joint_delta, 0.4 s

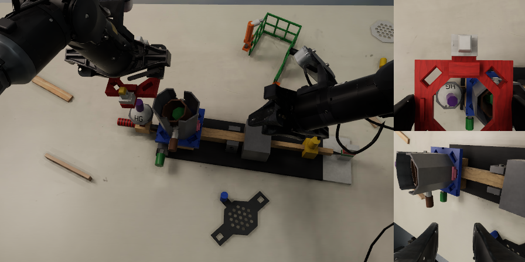R joints 9 88 -49 57 55 -18, 278 -98 167, 13 70 -70, -8 -69 -71, 34. L joints -24 96 -82 -5 59 -14, 361 120 204, 31 -21 -93, -15 -97 17, 88. Camera -4 23 705, 44 -2 -90, -1 -100 1

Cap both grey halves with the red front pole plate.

R720560352243440891499 L670478532424522703459
